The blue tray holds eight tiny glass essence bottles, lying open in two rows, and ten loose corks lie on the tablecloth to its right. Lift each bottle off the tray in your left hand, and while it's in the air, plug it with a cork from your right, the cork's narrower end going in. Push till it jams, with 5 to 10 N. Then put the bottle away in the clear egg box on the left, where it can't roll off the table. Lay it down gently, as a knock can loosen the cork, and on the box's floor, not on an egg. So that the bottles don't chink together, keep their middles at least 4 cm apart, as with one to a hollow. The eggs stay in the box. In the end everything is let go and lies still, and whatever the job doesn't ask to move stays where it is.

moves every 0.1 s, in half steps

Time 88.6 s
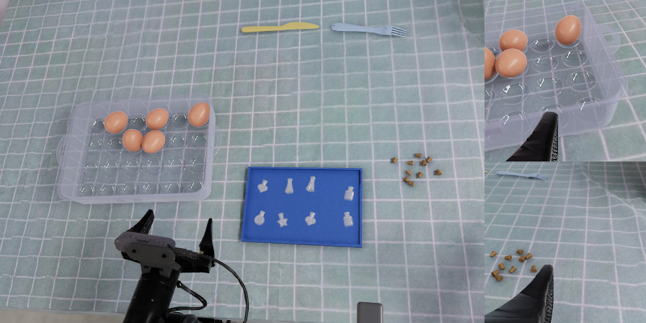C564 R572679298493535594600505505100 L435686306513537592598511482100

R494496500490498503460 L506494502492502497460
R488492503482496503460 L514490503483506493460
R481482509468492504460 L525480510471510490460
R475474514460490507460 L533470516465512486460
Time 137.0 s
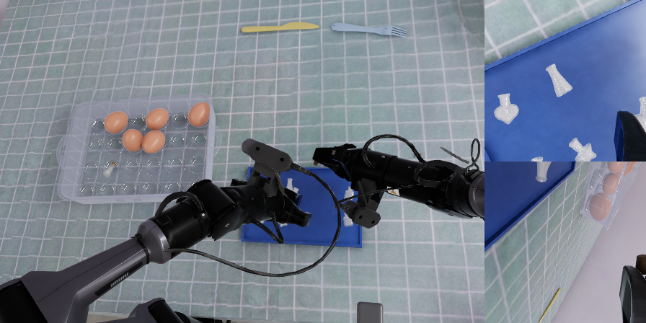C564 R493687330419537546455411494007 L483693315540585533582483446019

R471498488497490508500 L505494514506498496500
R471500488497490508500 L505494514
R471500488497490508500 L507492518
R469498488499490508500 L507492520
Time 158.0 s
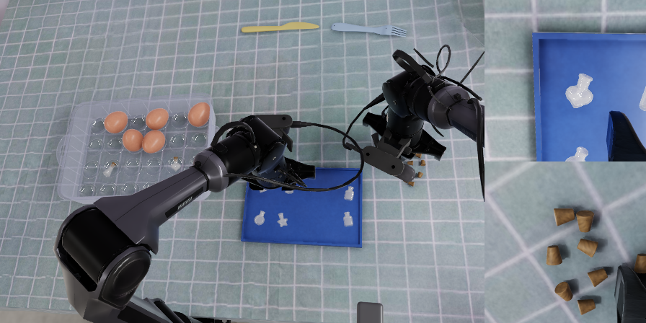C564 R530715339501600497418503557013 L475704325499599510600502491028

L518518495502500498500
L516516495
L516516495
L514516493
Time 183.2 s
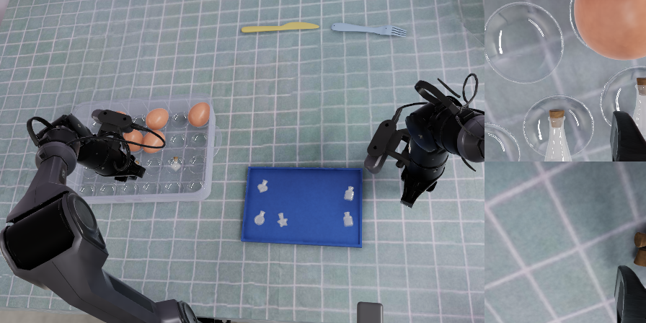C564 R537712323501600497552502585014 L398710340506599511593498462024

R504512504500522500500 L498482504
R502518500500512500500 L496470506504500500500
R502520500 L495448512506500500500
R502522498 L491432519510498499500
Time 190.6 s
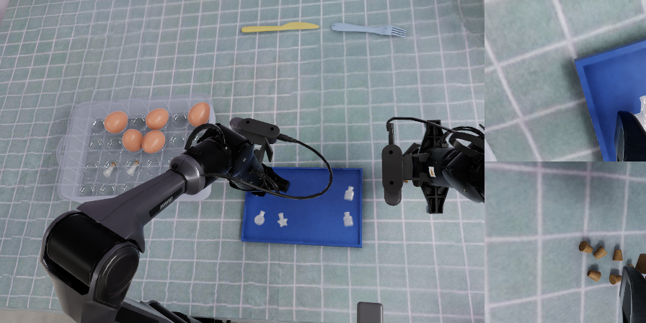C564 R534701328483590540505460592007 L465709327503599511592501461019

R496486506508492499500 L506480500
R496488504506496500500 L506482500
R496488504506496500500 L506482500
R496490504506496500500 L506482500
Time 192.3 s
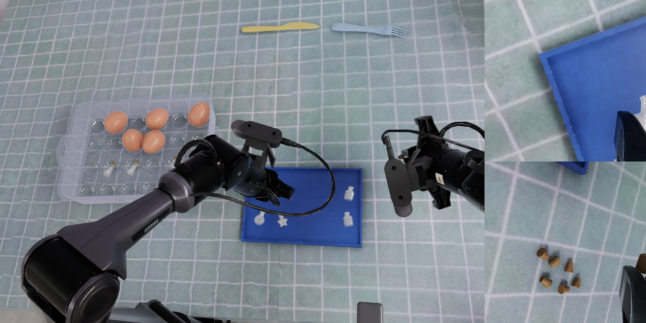C564 R531693330470578555481439577007 L469703323512598518591496458019

R493462521538466493500 L521490483513504485500
R491462519538466493500 L521490483513504485500
R491462519540466493500 L521490483513504485500
R485464517539466491500 L523490482511504485500
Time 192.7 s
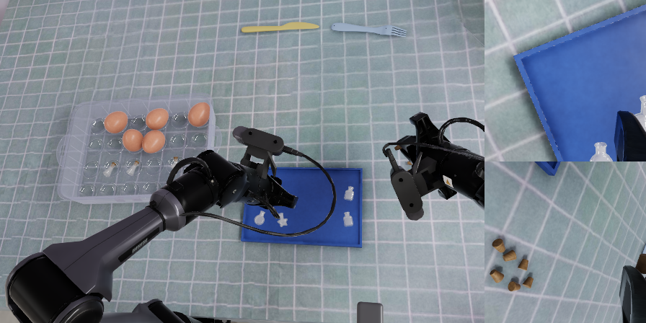C564 R529687333460566563466425557007 L473700320520595524589493454019

R479466513537466491500 L523490482511504485500
R473470512537466491500 L523490482511504485500
R469472510536466494500 L521488485511504483500
R456480507536464494500 L521488485511504483500
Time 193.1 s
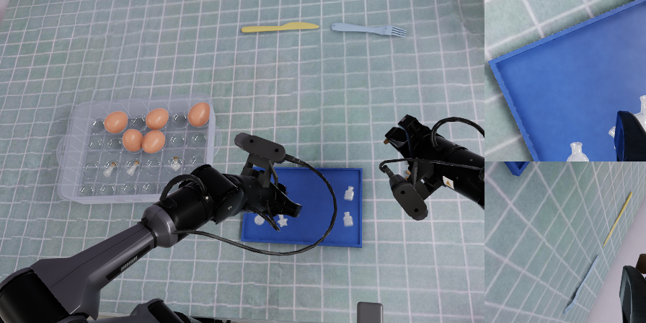C564 R523681334449554567454417531007 L476697317529591529587488451019

R448490502532462494500 L523488484511504483500
R434502497528460494500 L523488484511504485500
R421508489526460496500 L523488486511504485500
R439506492518470497500 L517492491507502489500
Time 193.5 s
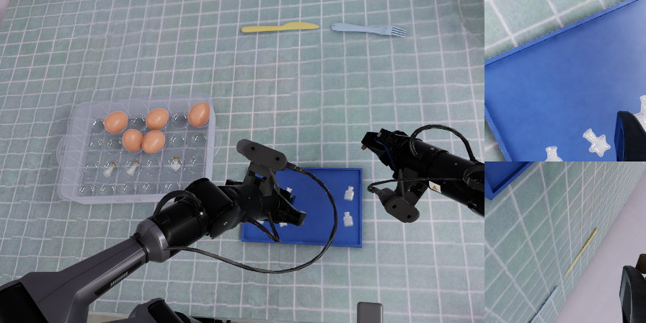C564 R513682333436546561447415509007 L480694315536587533584484448019

R435504494516474501500 L514494499505502492500
R427506495514472503500 L514494503505502492500
R421508491514470503500 L514492505506502494500
R425508493514472503500 L513494507504502494500
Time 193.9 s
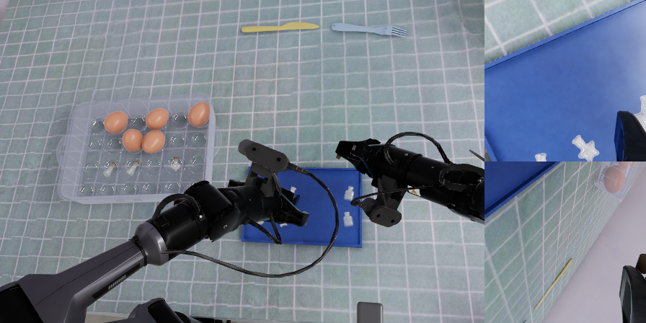C564 R502684330426542553448415495007 L482693315539585534583482448019

R435506494512476503500 L511496509
R446506496510480503500 L509494513
R454504497510484503500 L509494515
R466504500508490503500 L507496516
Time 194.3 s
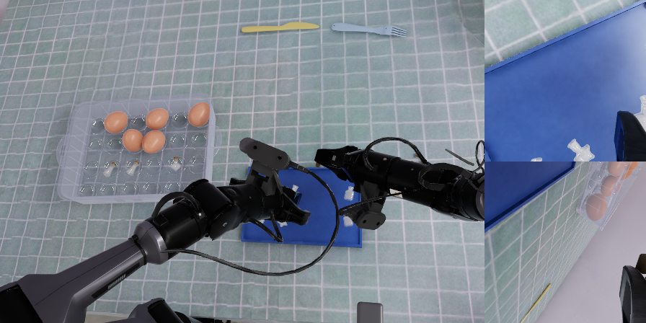C564 R494685328420538546451414486007 L483692315541585534583481447019

R472502502508492501500 L505500514
R476502504506494502500 L505502512
R476500506506494504500 L505504512
R476500506506494504500 L505504512
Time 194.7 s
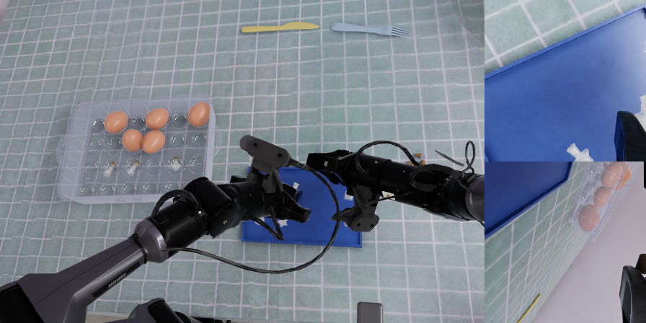C564 R490686327418537544452414481007 L483691316541584534582481447019

R478500506506494504500 L503504512
R478502504504494502500 L503504510
R482500505504496502500 L503506510
R488500507 L503506508
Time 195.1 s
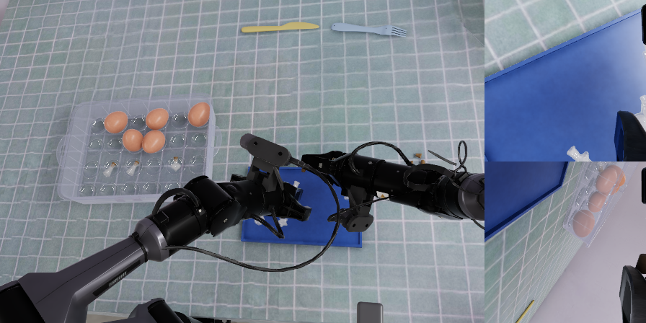C564 R488686327416535542453414479007 L483691316541584534582481447019

R492498507 L503506508
R494498506 L502504506
R494498506 L502500506
R494498506 L502500504
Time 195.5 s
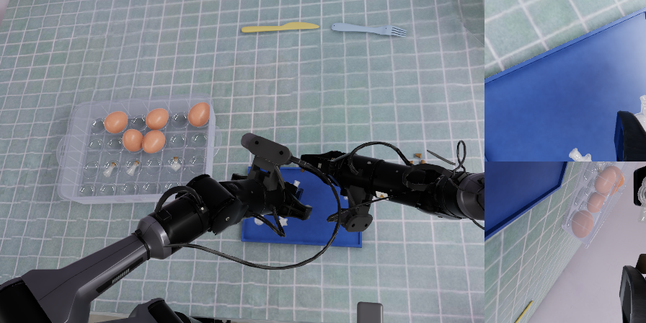C564 R487686327416535542454414479007 L483692317541584534583481447019

R496500506
R498500504
hold
hold
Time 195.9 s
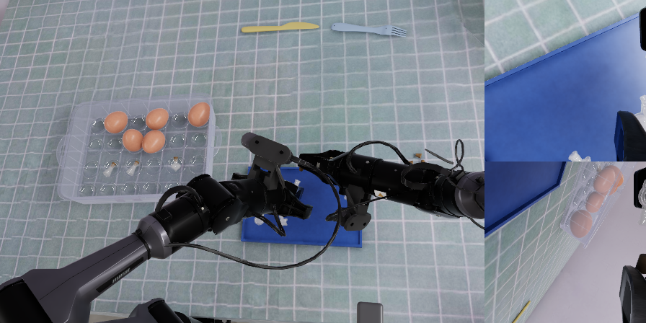C564 R487686328416534542454414478007 L484692317541584535583481447019

hold
L502496506500500500504
L505492510
L505490514
L505492512
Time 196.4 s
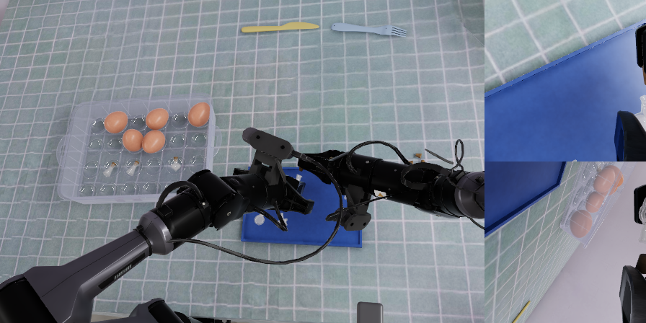C564 R487686328416534542454414478007 L485690319542583536583481447019

L500498504
hold
L496504496
L496504494
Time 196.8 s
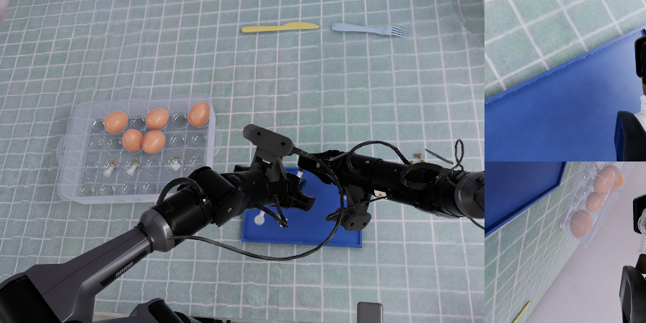C564 R487686328416534542454414478007 L485690320542583536582481447019

L496504494
L498502496
hold
hold
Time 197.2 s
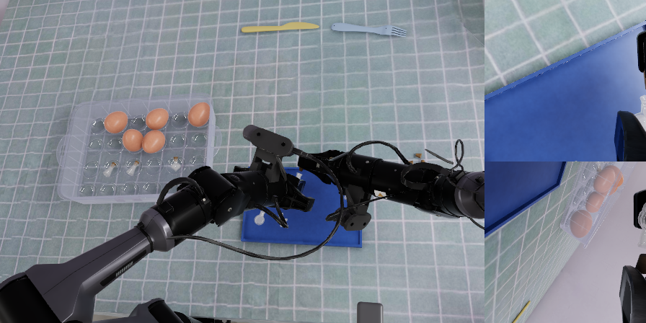C564 R487686328416534542454414478007 L485690320541584535583481447019

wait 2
L502498502
L502496504
L502496504
L502498504
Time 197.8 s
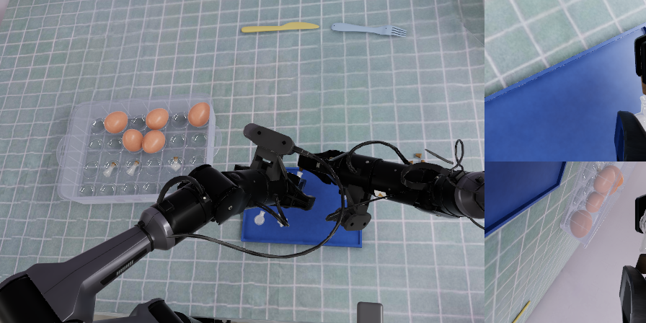C564 R487686328416534542454414478007 L485690320542584535583481447019

L502498504
L502498506
L503498508
L505496510
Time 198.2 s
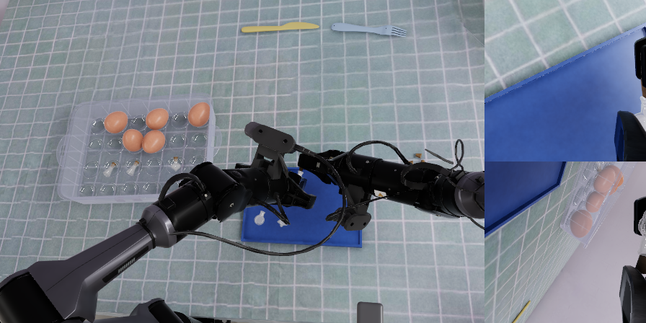C564 R487686328416534542454414478007 L485690320541585534583481447019

L505494512
L505492514
L505492512
L505492510
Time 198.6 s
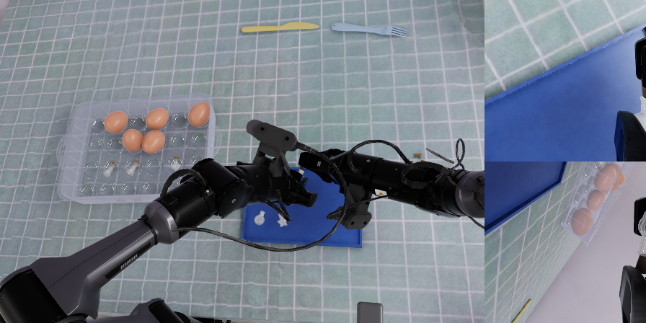C564 R487686328416534542454414478007 L486690321541585533583481447019

R498500496 L505492510
R498500496 L505494510
L505494510
L505494508
R498500496 L505494508
R498500496 L505494508
R498500496 L504494506
R498500496 L504494506
R498500496 L502496504
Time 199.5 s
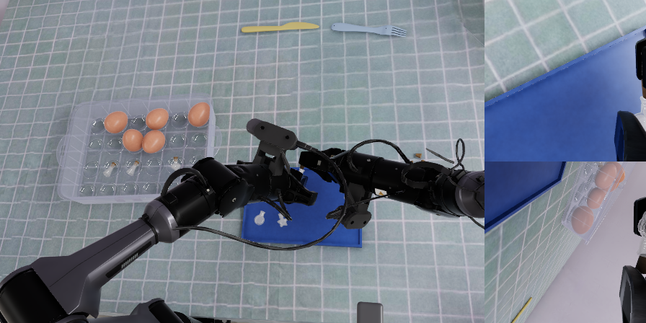C564 R487686329416534543454414478007 L486690321541585533583481447019

R498500496 L502496504
R498500496 L502496504
R498500496 L502496504
hold
hold
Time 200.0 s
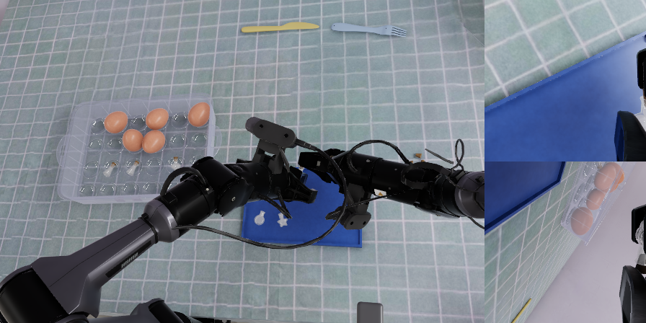C564 R487686328416534543454414478007 L486689322541584534583481447019

R500500500500500500514
R500500500500500500513
R500500502500500500506
R504500506 L496504494
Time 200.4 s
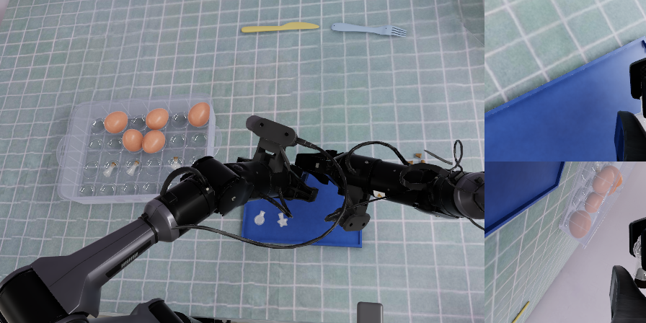C564 R486686328416534542454414478019 L486688323542584535583481447019

R504500506 L496504494
R504500506 L496504494
R509494515 L498504494
R516490527 L498504494
R512488529 L496504496
R512490529498504502500 L496504496
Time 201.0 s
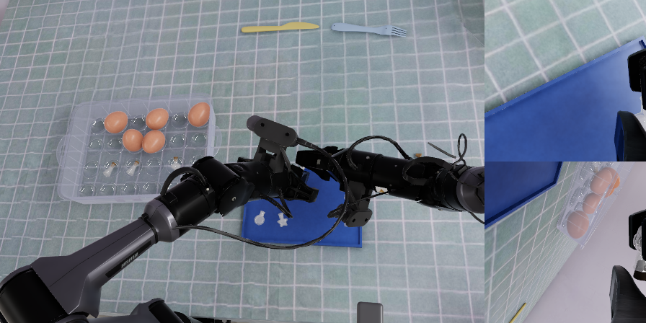C564 R487685329415534540455414476019 L487688323542584535582481447019

R508494528496506502500 L496504496
R510496527496508502500 L496504496
R508500524496508500495 L496504496
R509504519498506498495 L498502498
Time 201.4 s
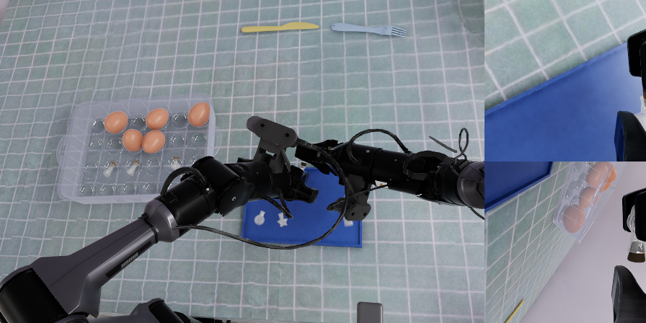C564 R487683331414533540456413477016 L486689322542584535582481447019

R509506515498506498494
R509508515498506498495
R511506515498506498495
R511506515498506498495
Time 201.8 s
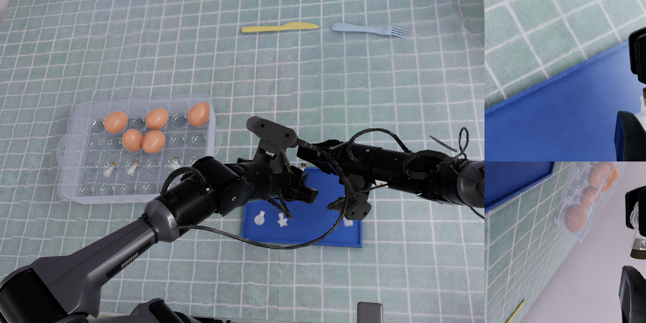C564 R487684331415533540456413478006 L486689322542584535582481447019

R509504513498506500495
R505504508
R502502506
hold
